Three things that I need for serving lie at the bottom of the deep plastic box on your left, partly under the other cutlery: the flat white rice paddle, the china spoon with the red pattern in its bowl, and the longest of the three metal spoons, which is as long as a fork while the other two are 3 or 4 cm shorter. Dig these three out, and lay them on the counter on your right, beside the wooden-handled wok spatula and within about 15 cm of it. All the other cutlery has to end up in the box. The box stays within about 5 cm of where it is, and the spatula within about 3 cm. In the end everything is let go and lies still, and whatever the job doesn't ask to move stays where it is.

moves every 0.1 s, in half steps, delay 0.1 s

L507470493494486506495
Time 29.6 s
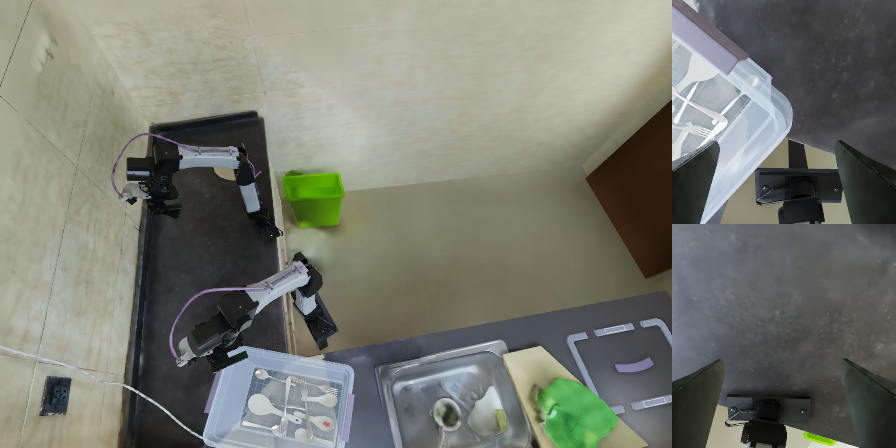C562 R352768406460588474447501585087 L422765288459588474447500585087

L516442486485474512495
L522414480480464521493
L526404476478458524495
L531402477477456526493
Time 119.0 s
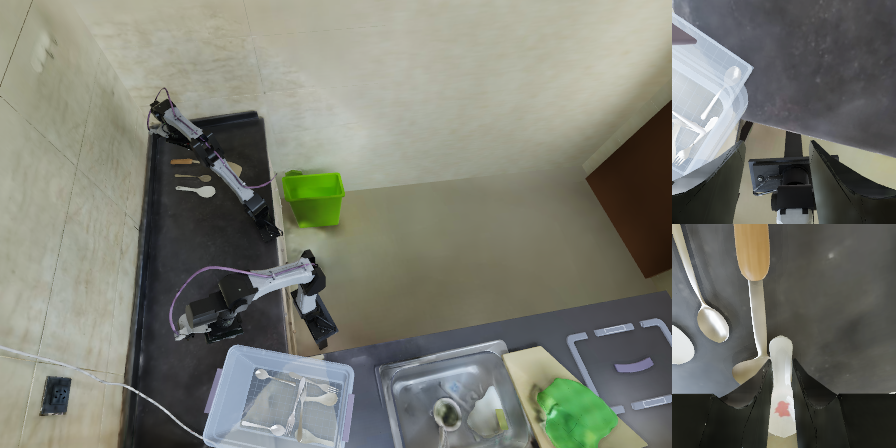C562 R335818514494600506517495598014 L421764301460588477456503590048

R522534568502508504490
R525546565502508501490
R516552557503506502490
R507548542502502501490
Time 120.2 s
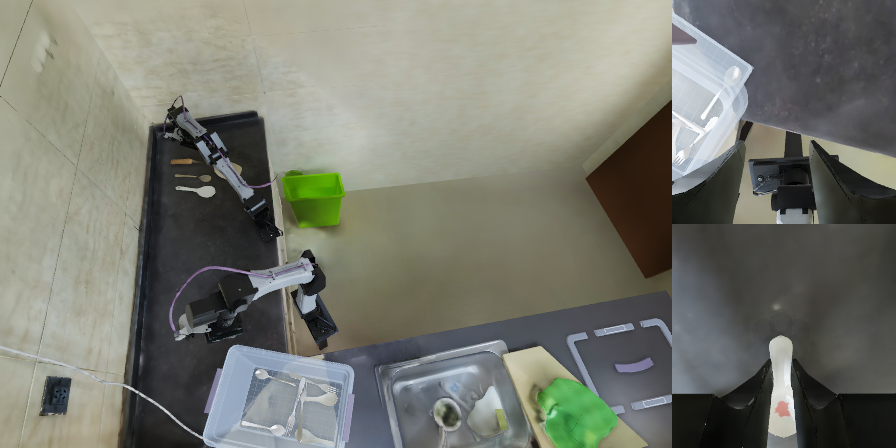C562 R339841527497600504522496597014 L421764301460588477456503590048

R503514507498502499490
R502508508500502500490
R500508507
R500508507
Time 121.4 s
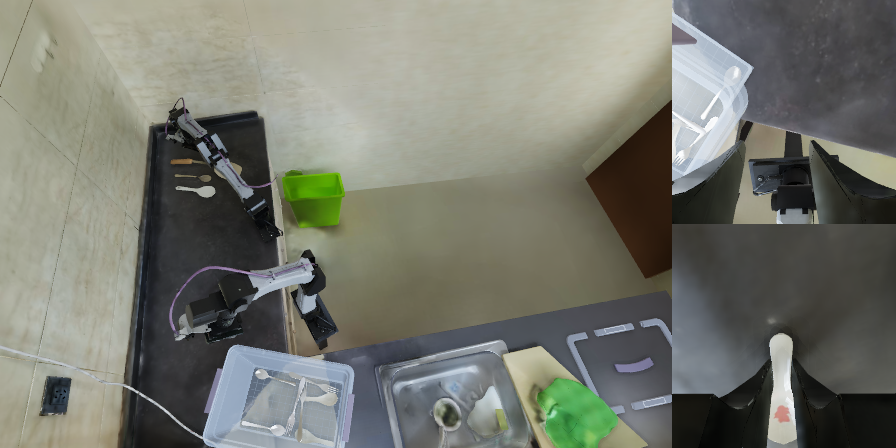C562 R340844528499600504522497597014 L421764301460588477456503590048

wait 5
R499498497497500501504
R499496497497500501490
R499492497497500501518
R499490497499500502518
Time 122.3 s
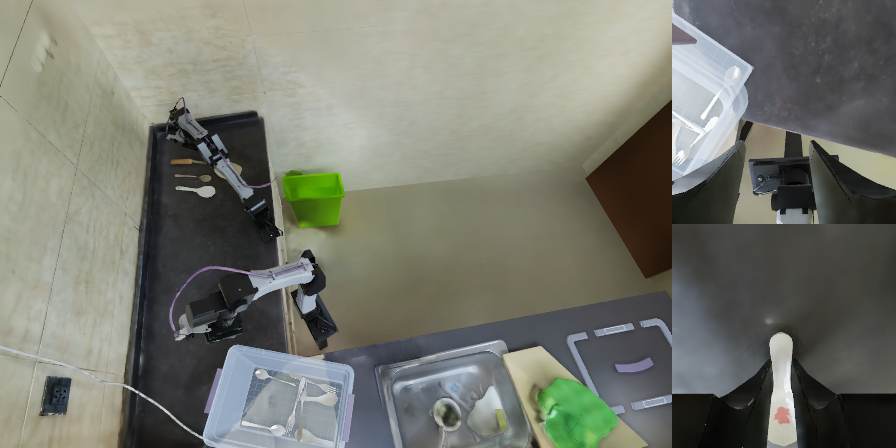C562 R340844528499600503523498597015 L421764301460588477456503590048

R498456499506500506514
R497426493509498508500
R497394493514498511500
R493362500521498515500
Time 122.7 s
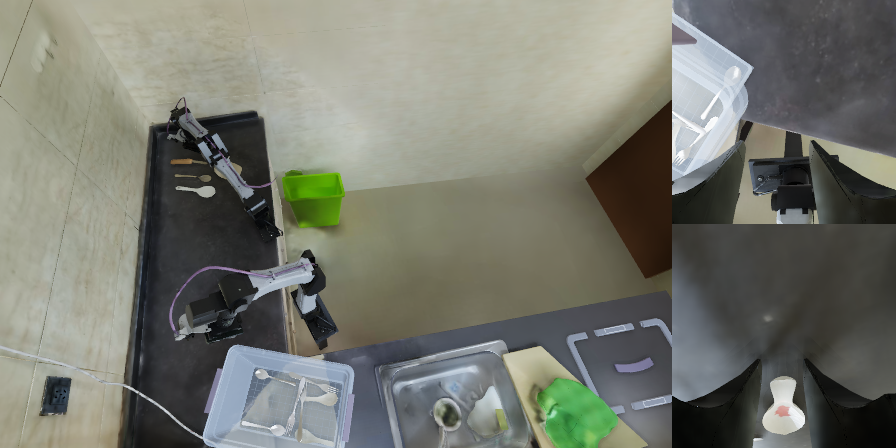C562 R341844528499600501523499597031 L421764301460588477456503590048

R487336506527498521500
R490330505528498522500
R493334500528498520500
R495338497526498519500
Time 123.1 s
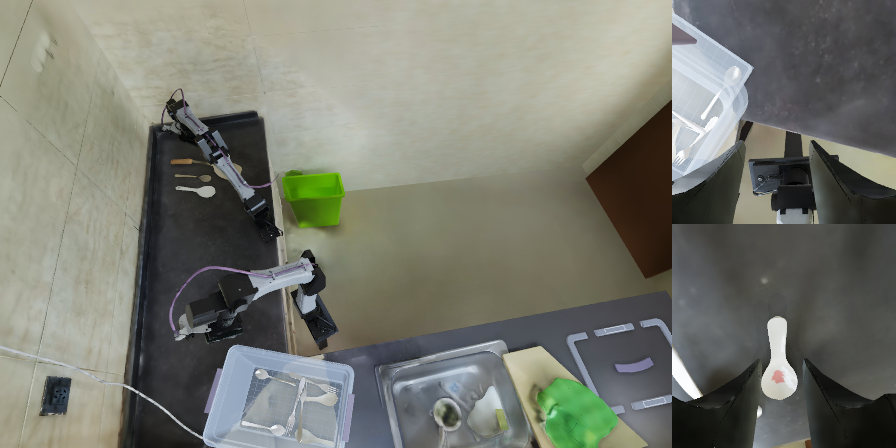C562 R340829529492599509524493597031 L421764301460588477456503590048

R494370499521498515500
R492400502520498513500
R494432499514498508500
R499452494510498504500
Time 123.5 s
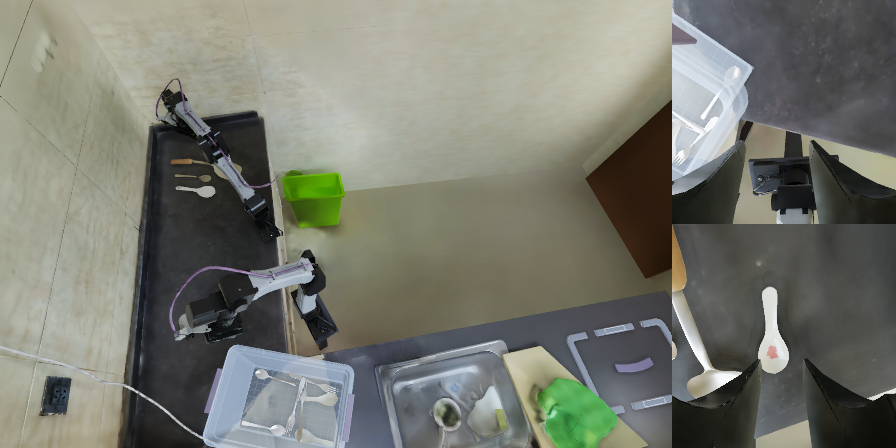C562 R339816530486598515524488596031 L421764301460588477456503590048

R498454496510498504500
R499462494508498503500
R498466496508500503500
R499472497508500503500
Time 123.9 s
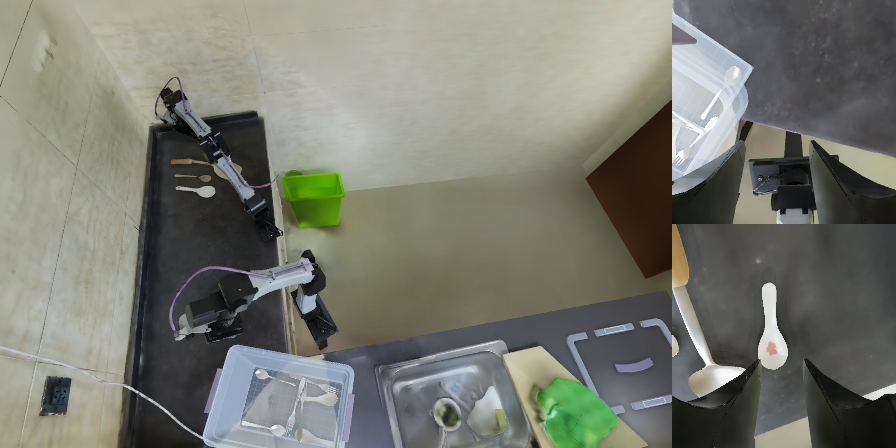C562 R340814530485598516524488596031 L421764301460588477456503590048

R499472497506500501500
R499474497
R499482497
R498490499
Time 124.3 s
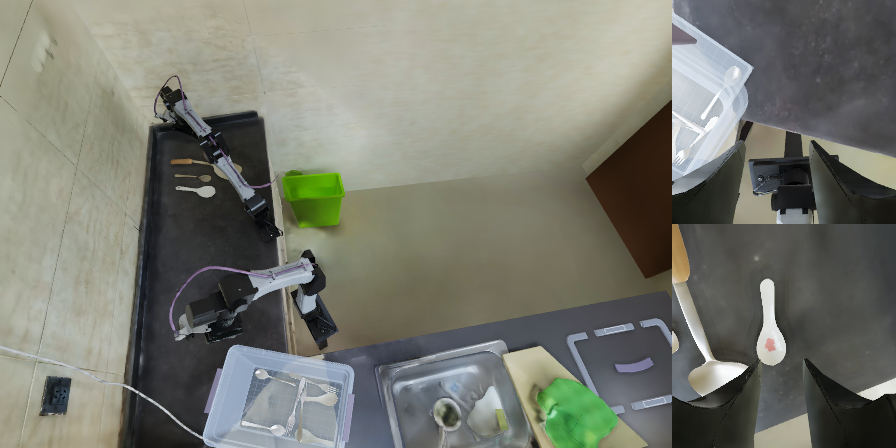C562 R340811529485597518524486596031 L421764301460588477456503590048

hold
hold
hold
hold
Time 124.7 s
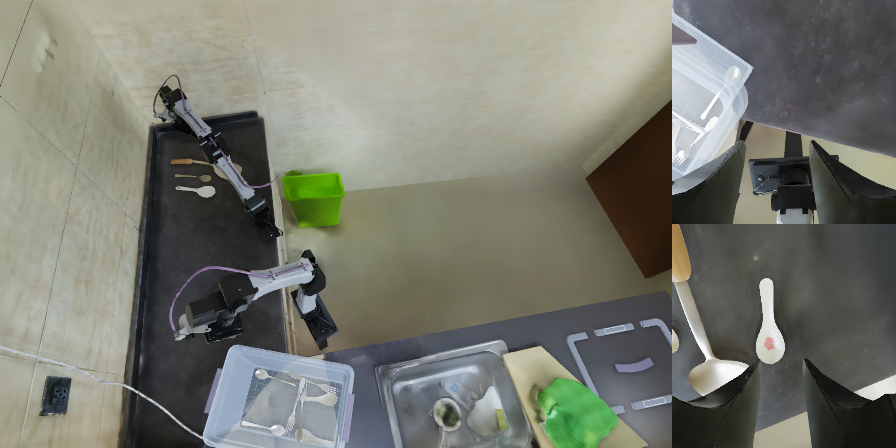C562 R340810529484597519524485596031 L421764301460588477456503590048

hold
R498506499
R498506499
R500506500
R500506500
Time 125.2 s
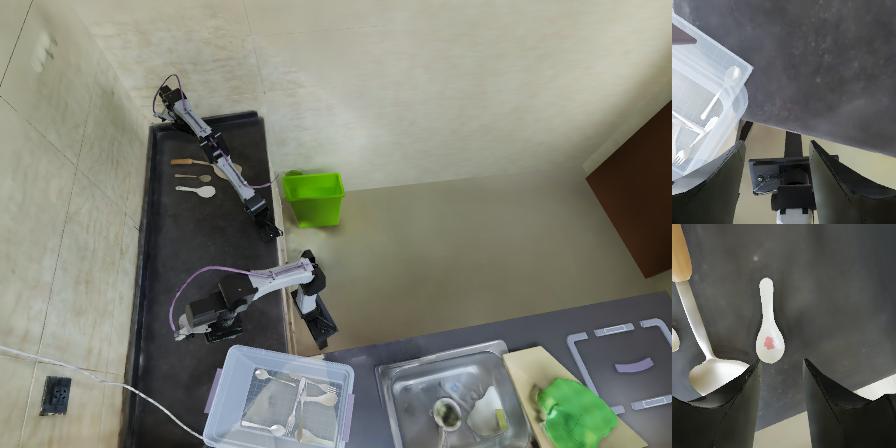C562 R339810529484597519524485596031 L421764301460588477456503590048

R500508500
R500508500
R500508500
R500508500
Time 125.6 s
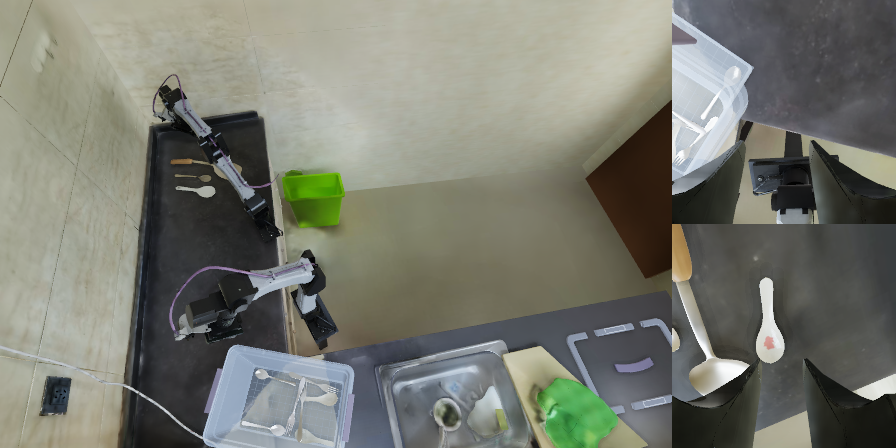C562 R339810529484597519524485596031 L421764301460588477456503590048

R500508500
R500508500
R500508500
R500508500
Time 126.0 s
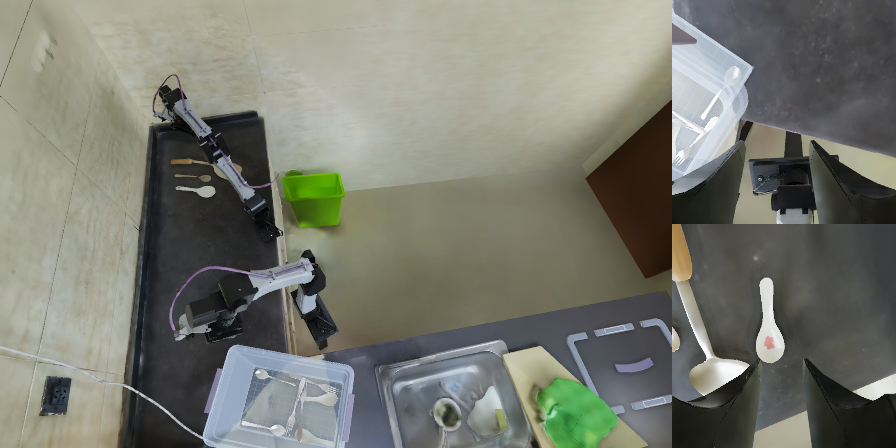C562 R340810529484597519524485596031 L421764301460588477456503590048

R500508500
R500508500
R500508500
R500506500
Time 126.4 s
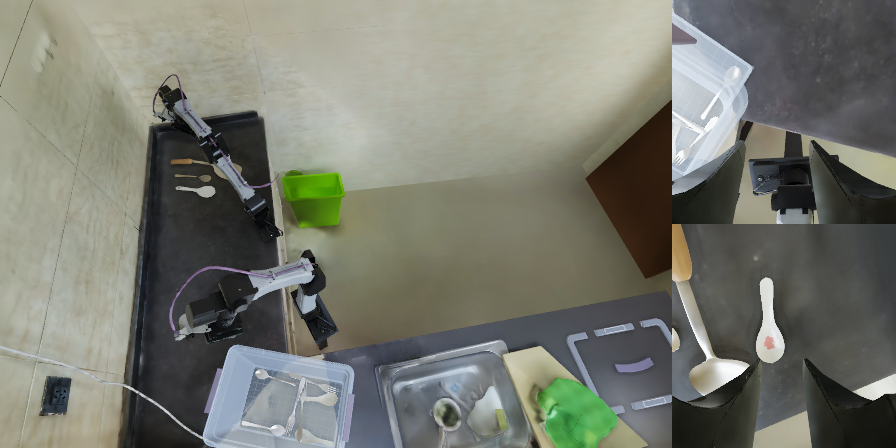C562 R340810529484597519524485596031 L421764301460588477456503590048

R500506500
done
